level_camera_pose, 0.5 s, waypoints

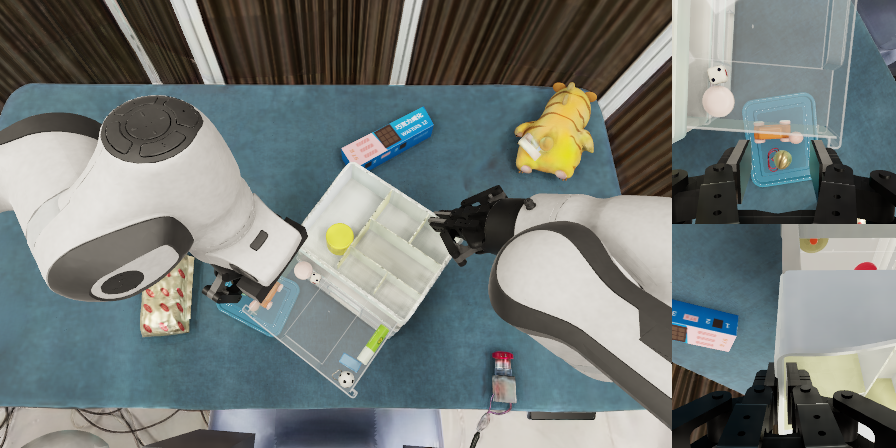R 153 603 229, -51 77 37, -59 -1 -80, 5. L -114 599 148, 7 99 -10, -53 -4 -84, 36. Camera 845, -1 94 35, 100 1 0
R538651307449577537441499420005 L471650287507599490447496416036

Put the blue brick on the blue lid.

R539651308450577539439500421000 L487650274496600493443492418036
